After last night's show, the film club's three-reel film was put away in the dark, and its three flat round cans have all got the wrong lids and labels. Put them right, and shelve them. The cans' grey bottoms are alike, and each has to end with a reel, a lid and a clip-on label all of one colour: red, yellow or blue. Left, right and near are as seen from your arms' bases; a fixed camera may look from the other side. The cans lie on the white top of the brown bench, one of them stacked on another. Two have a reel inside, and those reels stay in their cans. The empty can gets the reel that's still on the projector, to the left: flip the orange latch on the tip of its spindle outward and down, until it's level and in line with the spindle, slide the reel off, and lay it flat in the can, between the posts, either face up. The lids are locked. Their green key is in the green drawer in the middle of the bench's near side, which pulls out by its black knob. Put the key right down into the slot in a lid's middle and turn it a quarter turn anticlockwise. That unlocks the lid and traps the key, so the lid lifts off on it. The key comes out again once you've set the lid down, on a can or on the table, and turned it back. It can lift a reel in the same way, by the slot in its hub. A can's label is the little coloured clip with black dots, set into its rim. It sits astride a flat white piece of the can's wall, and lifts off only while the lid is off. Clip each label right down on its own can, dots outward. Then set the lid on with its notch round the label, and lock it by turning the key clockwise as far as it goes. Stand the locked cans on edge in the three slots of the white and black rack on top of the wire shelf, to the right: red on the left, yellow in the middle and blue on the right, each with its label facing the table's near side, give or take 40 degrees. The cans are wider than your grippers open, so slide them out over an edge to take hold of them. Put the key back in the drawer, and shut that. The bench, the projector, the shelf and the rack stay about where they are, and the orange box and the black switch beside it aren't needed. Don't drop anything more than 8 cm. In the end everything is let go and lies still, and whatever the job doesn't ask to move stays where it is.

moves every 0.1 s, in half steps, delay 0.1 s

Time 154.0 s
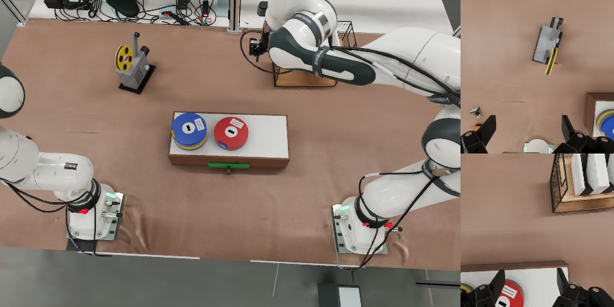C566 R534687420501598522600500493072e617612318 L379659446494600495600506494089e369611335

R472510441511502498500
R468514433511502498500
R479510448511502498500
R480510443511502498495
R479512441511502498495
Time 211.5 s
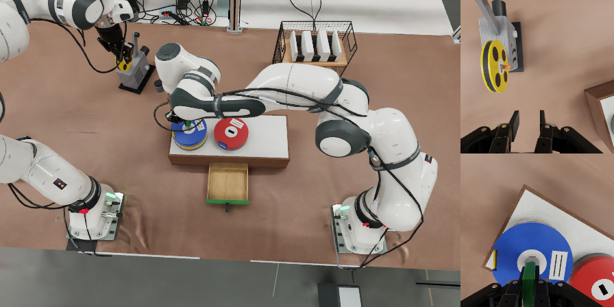C566 R461728383503600497584499554014e572647341 L401707439500600499593500462032e363610329

R501512498497372501490
R500512500497370501490
R502512501496368499490
R502512501497368498490
R502512501498366499490
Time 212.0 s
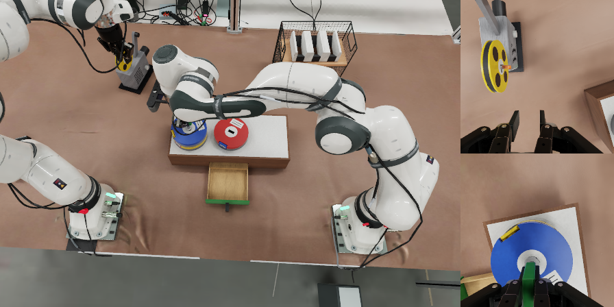C566 R461728383504600501513499599014e572649343 L401707439500600499593500462032e363610329

R502512501498366499490
R502512501497408501490
R502512501497450501490
R502512501497478501490
R502512501497490501490
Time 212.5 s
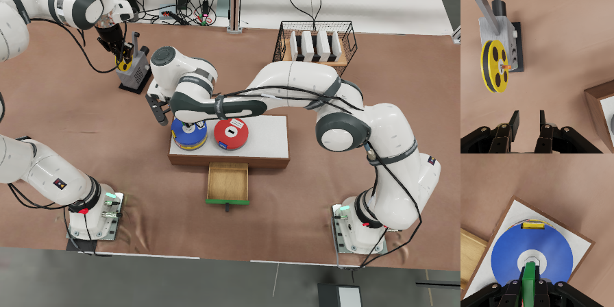C566 R461728383504600503452499587014e572650345 L401707439500600499593500462032e363610329

R501512498499494502490
R501512498
R501512498
R502512497
R501512496
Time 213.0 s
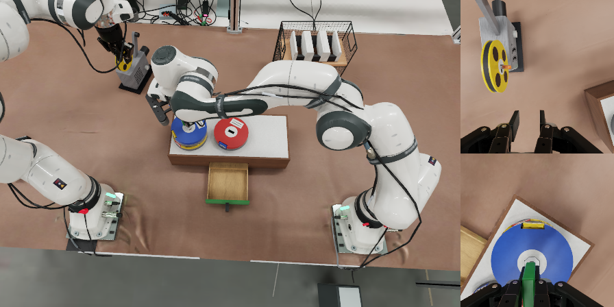C566 R461728384503600502449500586014e572650345 L401707439500600499593500462032e363610329

R501512496
R501512496
R502488497 L517504482500506500500
R501464498 L533510464500510500500
R511440502 L551514445500516500500
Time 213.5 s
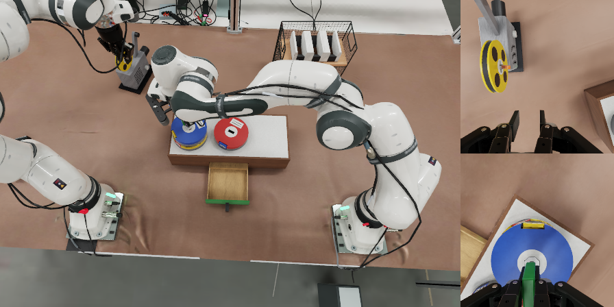C566 R461728384503600502449499586014e572650346 L402707438500600499592500461032e363610329

R517418507 L561516430500518500500
R527402510500498500490 L564514422503520499500
R551416517500496500490 L561512418504520498495
R572438522500492500490 L559510419502520497495
R593460523498490499490 L556510419502518497495
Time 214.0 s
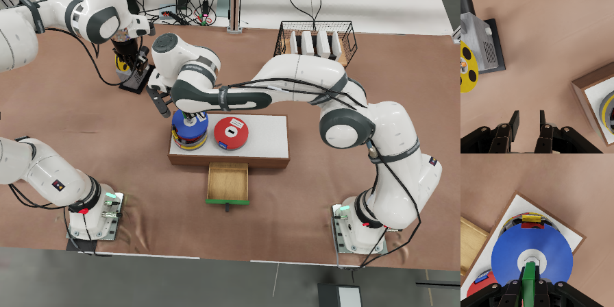C566 R464719387503600503447499585014e574648346 L415711427499600499587501450030e363610326

R580474510498492499490 L537506441502512497500
R582480507497492501490 L539508442502512497500
R583480502498492503490 L542510437501514498500
R592480506498490503490 L552512429499518497500
R577478500498494503490 L542508441499514497500
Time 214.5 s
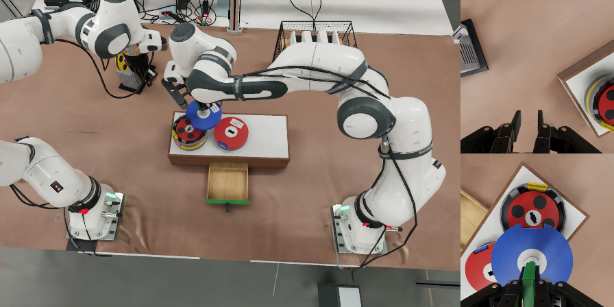C566 R477718395505600503440500580014e584639348 L424714416498600499581501442027e361610322

R582478504498494503490 L545508439501512496500
R584478503497494505490 L548508436501514496500
R591480508497492505490 L556510427499516494500
R575480502498496506490 L545506439499512494500
R579478504499496504490 L546506437497512493495
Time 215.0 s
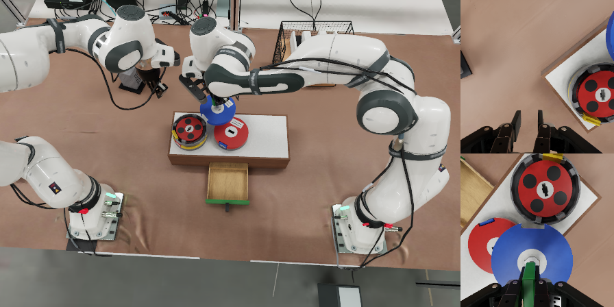C566 R491718400505600503435501576014e593632347 L434717406497600501574503433027e362610320

R583478505499494504490 L551508433497512493495
R591480508498492506490 L560510424496514492495
R574480504498496506490 L548508436496510492500
R578480506498496506490 L549508434494510494500
R581480508498496506490 L551510433494512494500
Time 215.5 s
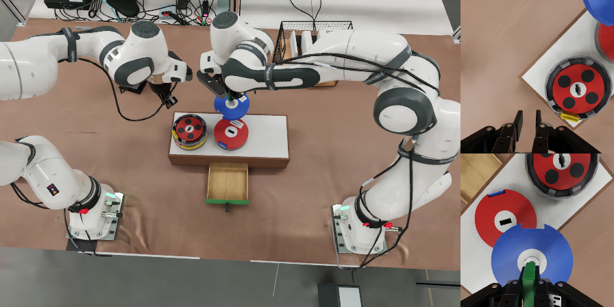C566 R504718406505600503430501571014e601626344 L444720396497600502567504426022e362610319

R589480511498494506490 L561514426494514494500
R573480505501498506490 L550512439494510494500
R577478508501498506490 L554516437493510496500
R578480509501496506490 L556518437493512496500
R589480514500494507490 L566522429492514494500
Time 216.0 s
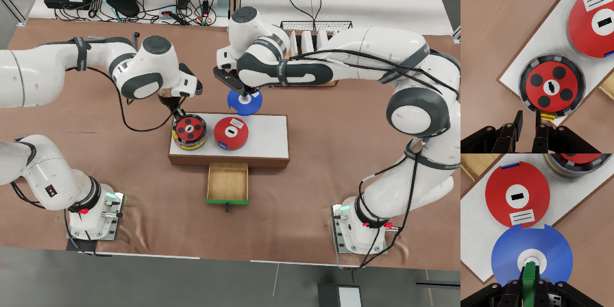C566 R517718411505600503425502566014e607622341 L452721386498600503560504420022e363610319

R573480510500498507490 L555520443491510496500
R578478513501498506490 L558526442492510497494
R581478515501496506490 L560530442492512497494
R589480518501494506490 L569534436492514497495
R572480512502498508490 L556528448491508499500
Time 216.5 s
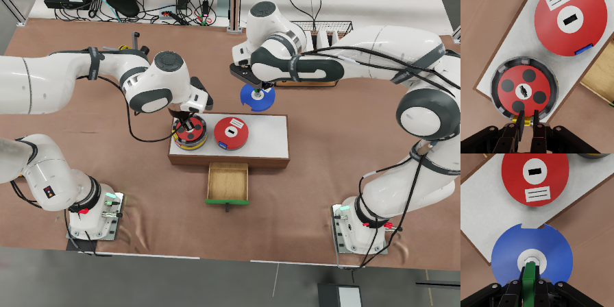C566 R531718416505600502420503560014e612619337 L462724375499600504551504414016e366610319

R575480514502498508490 L545536461489504498500
R579478514503498507490 L537540474489502498500
R589478518503496507490 L533548479489502498500
R570478510503500507490 L525540483491500499500
R572480512502498508490 L520544484491500499500
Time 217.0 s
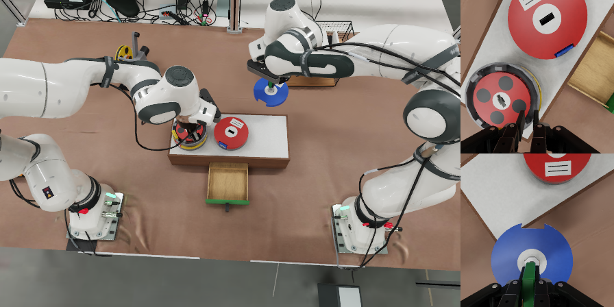C566 R544718422505600502416503555014e615617334 L467730370499600503547503412016e371610322

R575484514502498508490 L515546488491498499500
R586486519502496508490 L511552491492498497500
R569484512503500507490 L508542491494496498500
R569492512504500508490 L506530492494496498500
R569502512504498508490 L506516492494496498500
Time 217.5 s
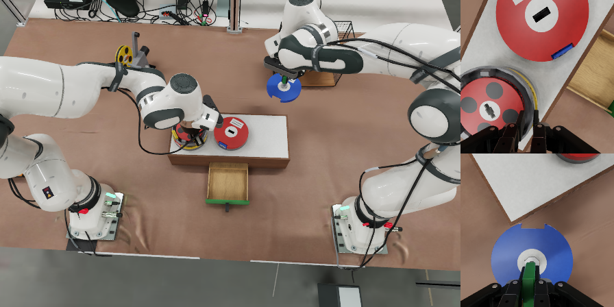C566 R558720427505600502413503549014e618616333 L469737369499600502546502411016e375610324

R577510515503496509490 L506506494494496498500
R562504508502500508490 L506504494494496498500
R556518506502502508490 L504504493494496498500
R547532505504502508490 L504504493494498498500
R546548507504500508490 L505504496
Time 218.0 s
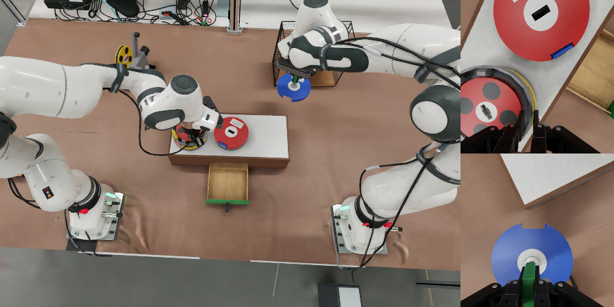C566 R569725431505600502410503544014e620616333 L469738368499600501547501412016e376611325

R537566505503502507490 L503504499
R530576505503504507490 L502504501
R519570508501504506490 L502502504
R514574507502504504490 L502500504
R513576509503504502490 L503498502
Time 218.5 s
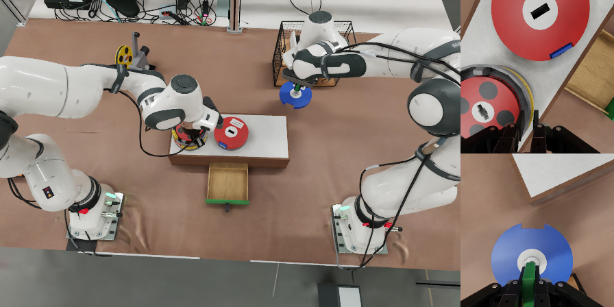C566 R574739431502600502409501542014e621617338 L469739368500600499548500412016e377611325

R512568511506506502490 L503498502
R512572508506508502490 L503498499
R512570508504510501490
R510564507504510501490
R509542508504510501490
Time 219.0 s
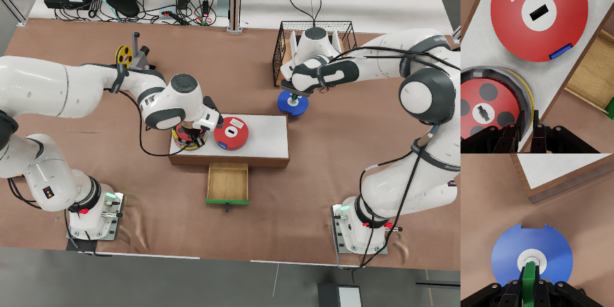C566 R574755431501600501408501540014e621621346 L469739368500600499547500412016e377611325

R507532507504512501490
R507524507507512500490
R508520510507510500490
R507518507507510500490
R507510507506510499490
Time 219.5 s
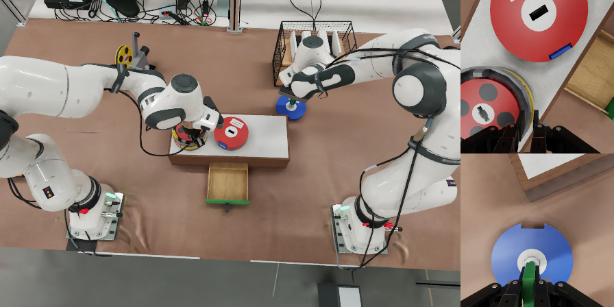C566 R574764431501600501408500540014e620625352 L470739368500600499547500412016e377611325

R510508507506510499490
R509506508506510499490
R509506508506512499490
R509512508506512499490
R509518508506510499490
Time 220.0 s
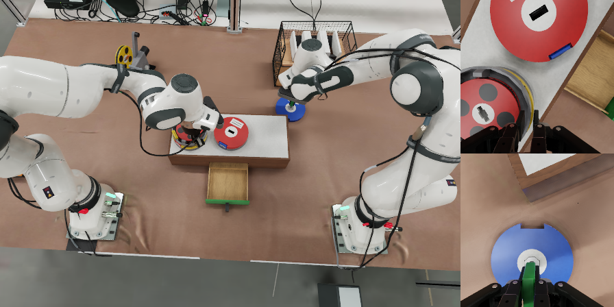C566 R574766431501600501408500540014e620626354 L470739368500600499547500412016e377611325

R509518508506510499490
R509518508504510501490
R509518508504510501490
R509518508504510501490
R509518508504510501490
R509518508504510501490
R509518508504510501490
R509518508504510501490
R509518508504510501490
R506516502501522503490 L500506500
R502514497497534505490 L503510499
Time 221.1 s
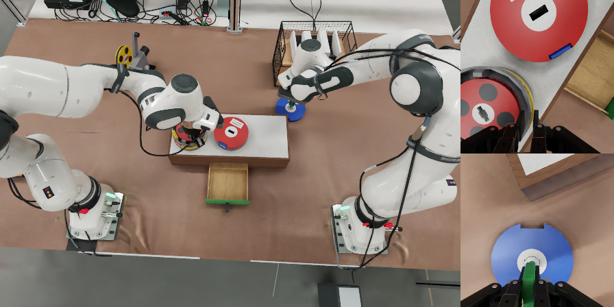C566 R574766431502600502409501541014e620626353 L470739368500600499547500412016e377611325

R502514494496536507490 L503514499
R501514496496560507490 L504518501500502500500
R501514496497580505490 L507520500
R501514496497584505490 L509520501
R501514496498598503490 L511516502
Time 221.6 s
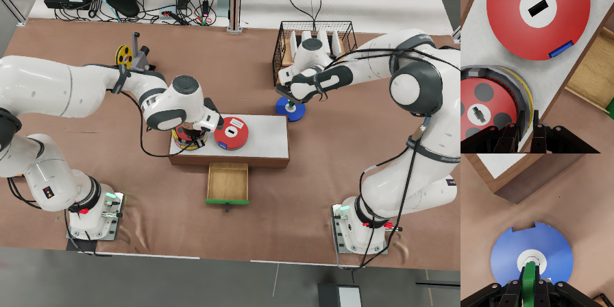C566 R574766431501600501423500563014e620626353 L469741367499600499547499412016e378611326

R502514494498614503490 L508512503
R502514494498626503490 L507508504
R502514494499630504490 L507504504
R502514494499632504490 L507504504
R502514494501634503490 L507504504
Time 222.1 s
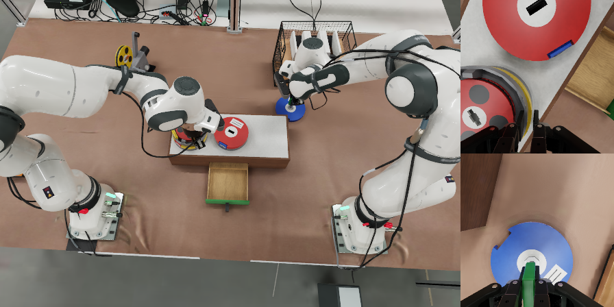C566 R574766432501600500481500598014e617626353 L470742367499600498547499411016e379611327

R503514492501634503490 L505504503
R503514492502634504490 L503504502
R503514492501596506490
R503514492501560506490
R503514492501534506490
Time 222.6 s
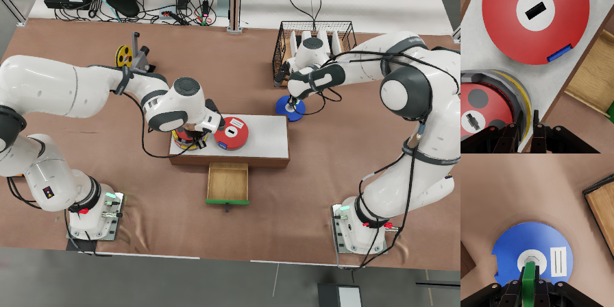C566 R574766432503600500548499587014e614626351 L471743367500600499546499411016e380611327

R504514491501524506490 L496498502
R506514492501520506490 L496498502
R506514492499518504490 L496498502
R507514490499518504490 L496498502
R507514490499516504490 L496498502
